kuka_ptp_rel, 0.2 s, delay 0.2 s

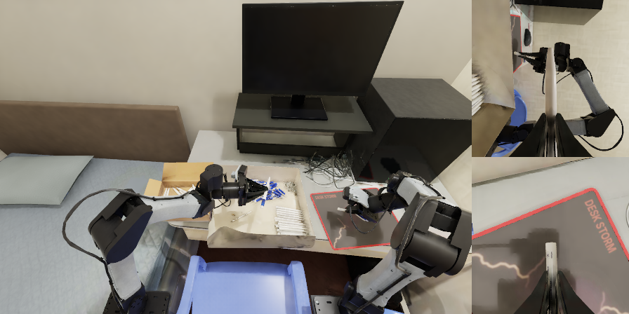R joints -32 101 69 -60 -33 -107, 305 -413 76, 26 47 -84, 95 -29 13, 9. L joints -40 106 60 40 45 -90, 305 -79 206, 9 -99 -8, 8 -7 99, 9. Camera -105 -14 791, 70 4 -72, 3 -100 -3

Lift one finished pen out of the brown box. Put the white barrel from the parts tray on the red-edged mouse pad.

R: PTP_REL {A1 0.35, A2 3.09, A3 0.09, A4 0.24, A5 0.21, A6 0.30}
R: GRIP(4.3)
L: PTP_REL {A1 0.06, A2 0.16, A3 -0.01, A4 0.32, A5 0.42, A6 -0.14}
L: GRIP(4.1)
